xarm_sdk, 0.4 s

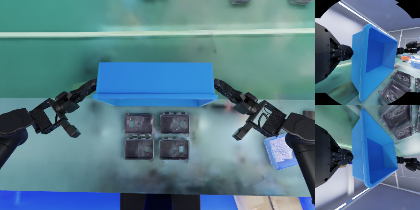R 455 -225 185, 62 78 -13, 17 4 99, 0. L 454 230 185, 61 -78 -13, -16 4 -99, 0. Camera 316 -24 881, 7 3 -100, 1 -100 -3
right.set_servo_cartesian([455.3, -224.6, 184.9, 97.7, -6.1, 140.7])
right.set_gripper_position(0)
left.set_servo_cartesian([453.7, 229.9, 184.6, -97.6, -5.9, -141.2])
left.set_gripper_position(0)

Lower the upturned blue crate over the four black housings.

right.set_servo_cartesian([467.1, -228.6, 188.7, 109.0, -16.0, 140.4])
left.set_servo_cartesian([467.8, 233.2, 189.2, -108.9, -16.2, -140.6])
